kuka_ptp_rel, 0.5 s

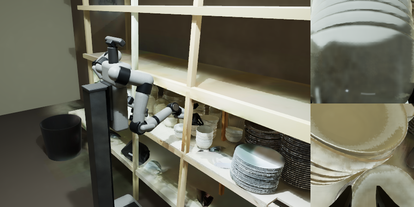R joints 21 13 -6 -130 -22 56 2, 479 -257 152, 77 -30 -56, -3 -90 43, 22. L joints -28 72 -82 -119 -100 20 -52, 344 244 87, 60 22 -77, -33 95 1, 86. Camera -761 -1414 906, 56 75 -34, 80 -60 0

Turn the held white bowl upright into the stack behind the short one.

R: PTP_REL {A1 8.31, A2 4.12, A3 0.76, A4 -12.91, A5 6.58, A6 -5.31, A7 -8.89}
R: GRIP(35.6)
L: PTP_REL {A1 -4.92, A2 5.44, A3 -0.24, A4 -8.62, A5 6.71, A6 -1.75, A7 2.24}
L: GRIP(44.6)
